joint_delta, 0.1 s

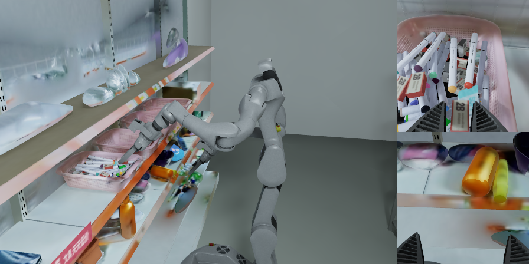R joints -103 0 0 -130 0 -56 0, 285 -227 -230, 65 0 -76, 0 -100 0, 119. L joints 46 75 14 -116 -119 49 58, 492 378 94, 70 9 -71, 11 -99 -2, 37. Base. Camera -171 1831 803, 18 -92 -34, -98 -20 0

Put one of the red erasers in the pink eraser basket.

L502500500501501499496471
